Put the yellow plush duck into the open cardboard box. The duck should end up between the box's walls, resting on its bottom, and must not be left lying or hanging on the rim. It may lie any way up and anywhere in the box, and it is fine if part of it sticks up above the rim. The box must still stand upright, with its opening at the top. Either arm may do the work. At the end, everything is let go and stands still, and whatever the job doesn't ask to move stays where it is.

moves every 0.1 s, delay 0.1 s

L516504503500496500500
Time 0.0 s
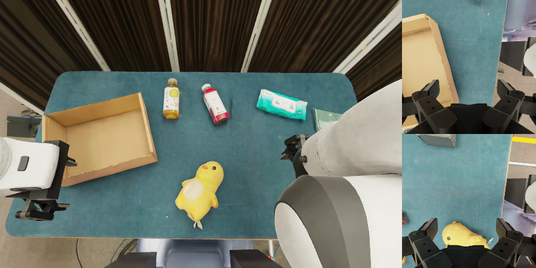C569 R550617266502600498505498400085e555531149 L425617262501600498505498400085e430532145

L532509506500491500500
L557516510500483500500
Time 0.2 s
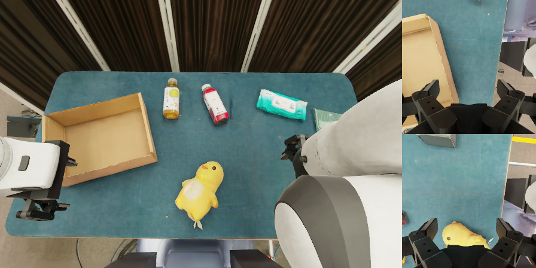C569 R550617266502600498505498400085e555531149 L426617262501600498507498400085e430532145

L575522514500478500500
L585528516500473500500
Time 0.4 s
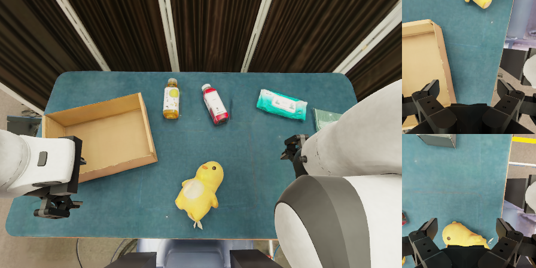C569 R550617266502600498505498400085e555531149 L433618263501600499516499401085e431531146

L587531516499470500500
L586532516499468500500
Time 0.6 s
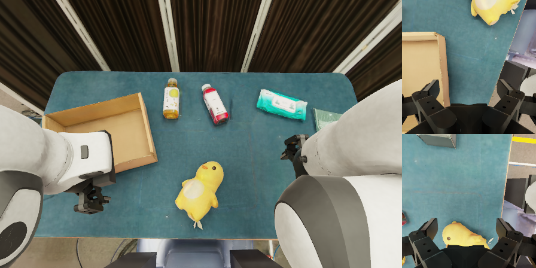C569 R550617266502600498505498400085e555531149 L446621265500600500529500404085e433530149

L585530518498467499500
L584532519498467498500
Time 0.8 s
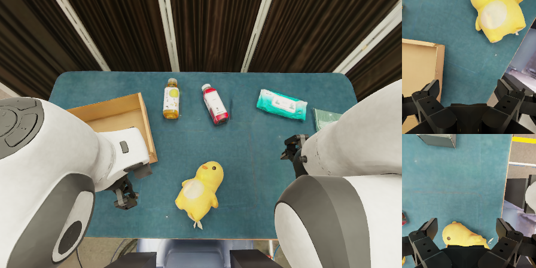C569 R550617266502600498505498400085e555531149 L459625267499600501545501411085e435528154

L584535520498466498500
L582542520498467498500
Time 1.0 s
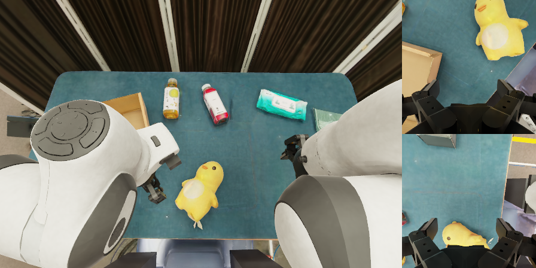C569 R550617266502600498505498400085e555531149 L471629269499600501559502419085e437527160

L580547520498467497500
L572551520498470498500
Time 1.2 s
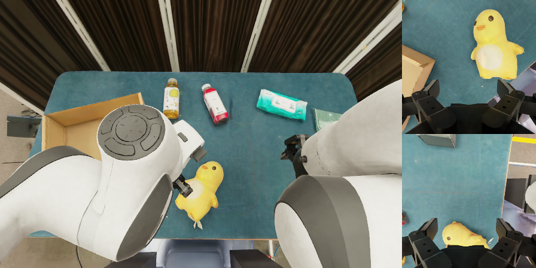C569 R550617266502600498505498400085e555531149 L483635270499600502572502431085e439525169

L564554520498473498500
L552548518497479498500
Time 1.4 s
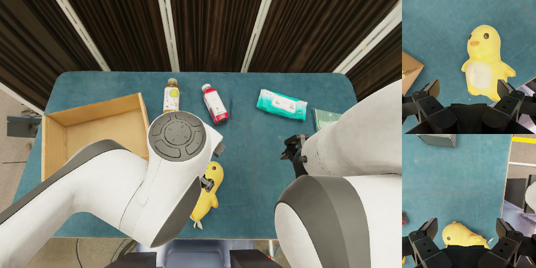C569 R550617266502600498505498400085e555531149 L494642272499600502582503443085e441524180

L543542515497483497500
L528528512497489498500
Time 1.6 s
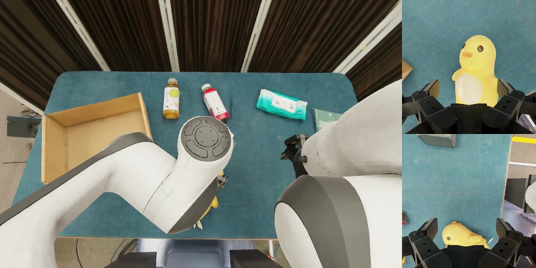C569 R550617266502600498505498400085e555531149 L501649274499600502588502452085e442525191

L516515510498494498500
L508506507499497499500
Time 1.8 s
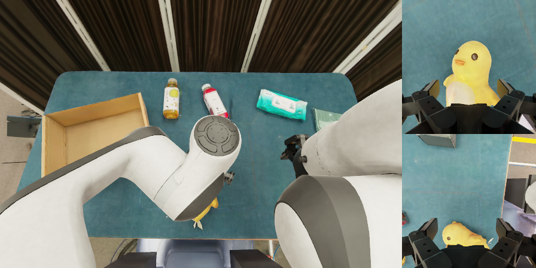C569 R550617266502600498505498400085e555531149 L506653275500600500590500456085e442526199

L503501505
L500500504
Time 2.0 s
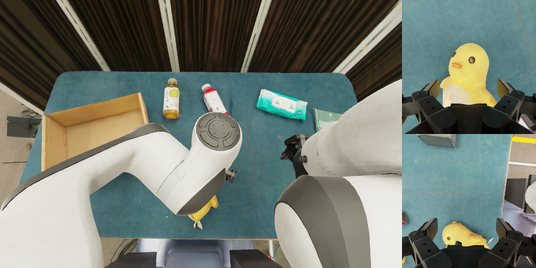C569 R550617266502600498505498400085e555531149 L507654276501600499590499457085e442527202

L500501503
L500502502
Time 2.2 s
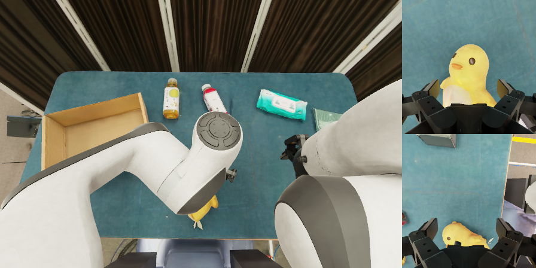C569 R550617266502600498505498400085e555531149 L507654276501600499591499458085e441527202

L500502501
L501502501
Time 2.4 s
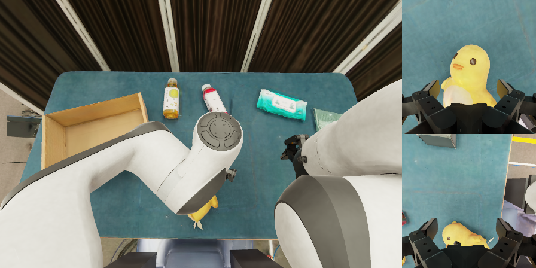C569 R550617266502600498505498400085e555531149 L507653276500600500591500458085e441527202

L501502500
L501502500
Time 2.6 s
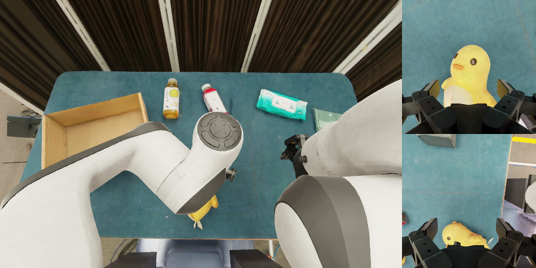C569 R550617266502600498505498400085e555531149 L507654276500600500591500458085e441527202

L501502500
hold
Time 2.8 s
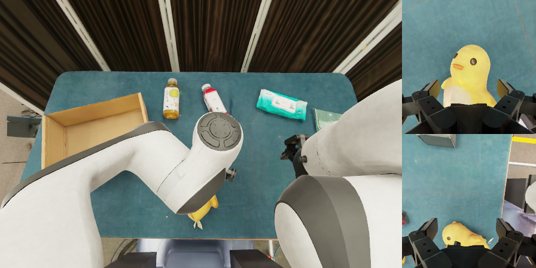C569 R550617266502600498505498400085e555531149 L507654276500600500591500458085e441527202

hold
hold
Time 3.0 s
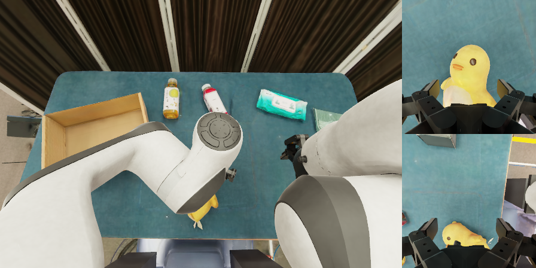C569 R550617266502600498505498400085e555531149 L507654276500600499591500458085e441527202

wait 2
L501512501
L502524501
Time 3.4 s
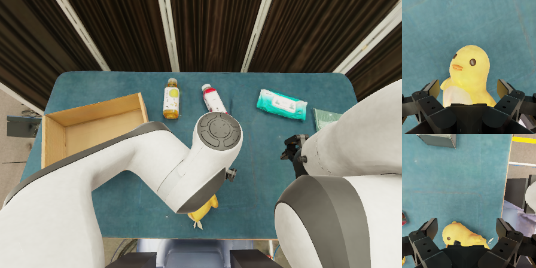C569 R550617266502600498505498400085e555531149 L507654277500600500591500458085e441527203

L502535500
L502543498
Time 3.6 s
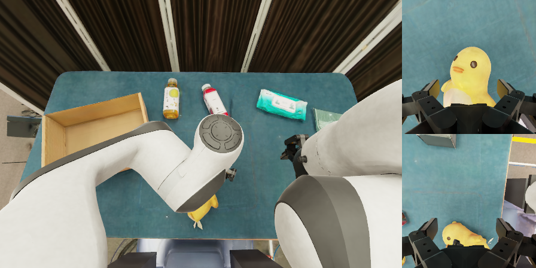C569 R550617266502600498505498400085e555531149 L507657277500600501591501458085e441528205

L501542498
L500539497
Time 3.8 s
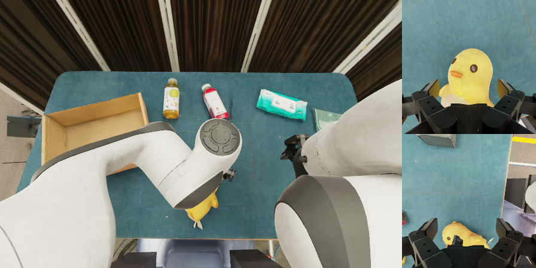C569 R550617266502600498505498400085e555531149 L507662278500600501591500458085e441530211

L501532496
L501526497
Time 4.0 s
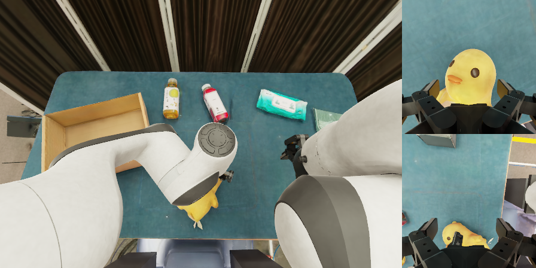C569 R550617266502600498505498400085e555531149 L507669278501600500591499458085e441532216

L501518498
L500514499
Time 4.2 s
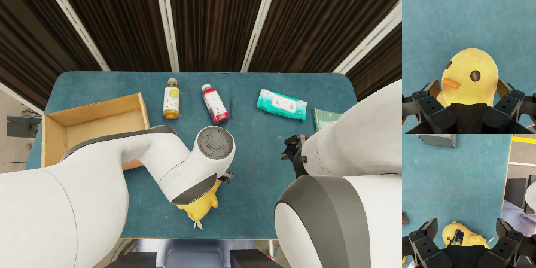C569 R550617266502600498505498400085e555531149 L507673277501600499591499458085e441534219

L500508500
L500504500
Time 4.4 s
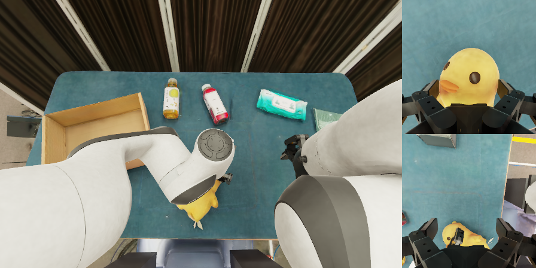C569 R550617266502600498505498400085e555531149 L507675277501600499591498458085e441535221

L500502500
hold
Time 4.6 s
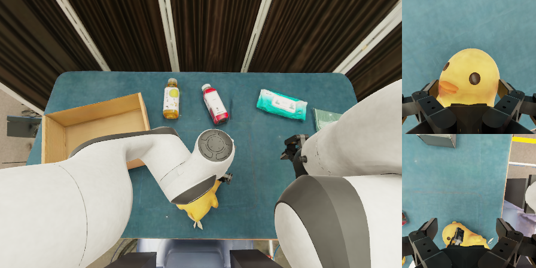C569 R550617266502600498505498400085e555531149 L508675277501600499591499458085e441535221

hold
hold
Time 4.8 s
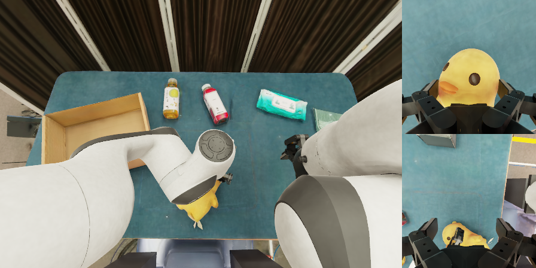C569 R550617266502600498505498400085e555531149 L508675277501600499591499458085e442535221

hold
hold
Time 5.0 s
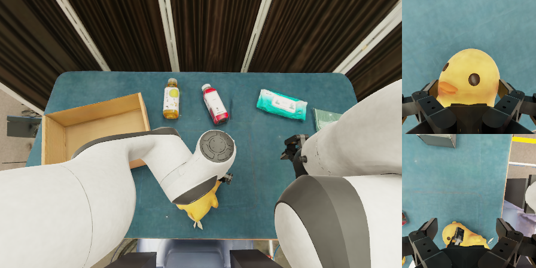C569 R550617266502600498505498400085e555531149 L508675277500600499591499458085e442535221

hold
hold
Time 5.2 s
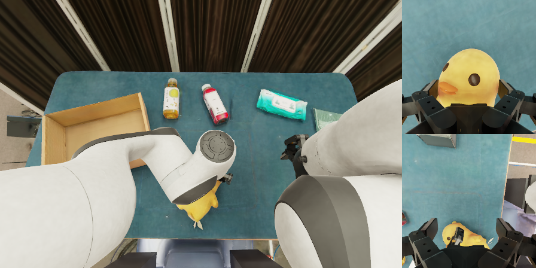C569 R550617266502600498505498400085e555531149 L508675277500600499591500458085e442535221

L499500500500500500460
L499501500500500500460
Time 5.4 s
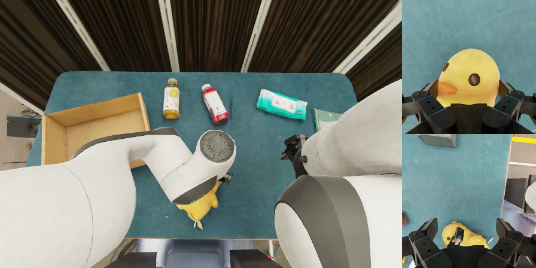C569 R550617266502600498505498400085e555531149 L508675277500600499591500458084e442535221

L499501500500501500460
L499501499500501500460
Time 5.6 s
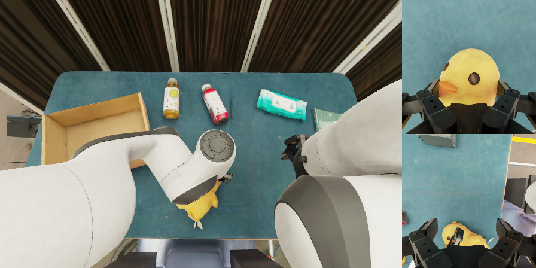C569 R550617266502600498505498400085e555531149 L508675277500600500591500458077e442535221

L499501499500501500460
L499500499500500500460
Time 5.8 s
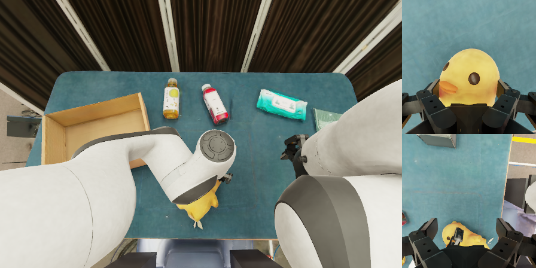C569 R550617266502600498505498400085e555531149 L508675277500600500591500458077e442535221

L499487499
L498474499
L494453501
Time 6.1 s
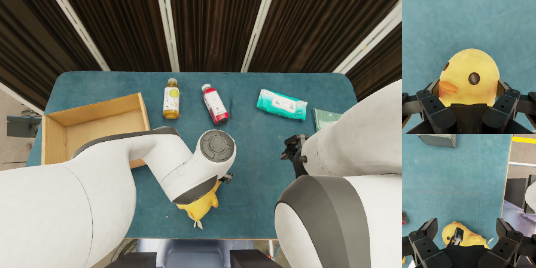C569 R550617266502600498505498400085e555531149 L508675277501600500591499458077e442535221

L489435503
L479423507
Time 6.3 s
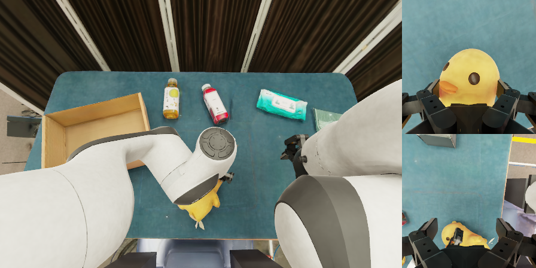C569 R550617266502600498505498400085e555531149 L509671277502600499591498459077e442533218

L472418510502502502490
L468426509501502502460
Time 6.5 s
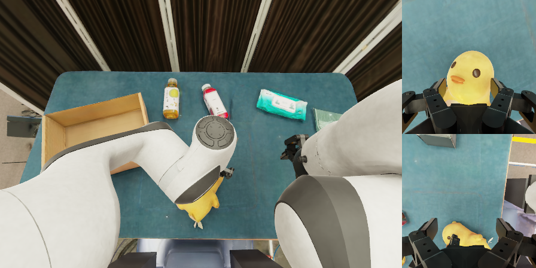C569 R550617266502600498505498400085e555531149 L507661280502600499591498459060e441530210

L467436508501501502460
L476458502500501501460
